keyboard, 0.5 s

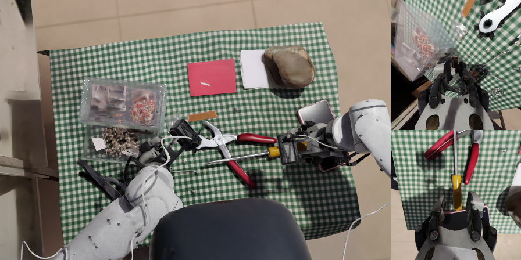R 241 1242 149, -50 86 -8, -14 0 99, 49. L -94 1228 147, -4 85 52, 63 43 -65, 13. Camera 1301, 0 99 15, 100 0 0

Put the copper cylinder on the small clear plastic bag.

L> d33 f11 w35 q19 x13
